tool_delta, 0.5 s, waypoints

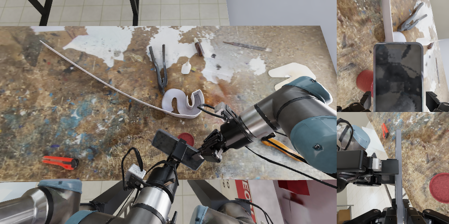R 96 471 -17, -63 65 -42, 34 72 60, 12. L 35 486 -2, 34 72 60, 35 -69 63, 88. Camera 682, 1 97 25, 100 -1 0

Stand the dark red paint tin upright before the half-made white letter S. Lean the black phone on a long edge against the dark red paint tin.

R500500500500500500488 L605477449
